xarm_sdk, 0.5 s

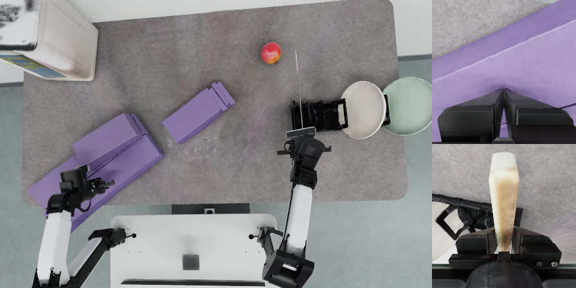R 351 -430 84, 52 -20 -83, -3 97 -26, 19. L 217 326 72, 17 3 -98, -21 98 -1, 0. Camera 282 -216 1059, 7 10 -99, -3 -99 -10
right.set_servo_cartesian([350.5, -430.4, 83.7, -162.9, 29.8, -169.7])
right.set_gripper_position(178)
left.set_servo_cartesian([216.7, 326.4, 71.5, -179.7, 10.0, -168.1])
left.set_gripper_position(0)

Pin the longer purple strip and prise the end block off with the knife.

right.set_servo_cartesian([349.0, -428.2, 39.6, -162.7, 30.0, -169.7])
right.set_gripper_position(0)
left.set_servo_cartesian([216.8, 327.3, 68.5, -180.0, 9.6, -168.3])
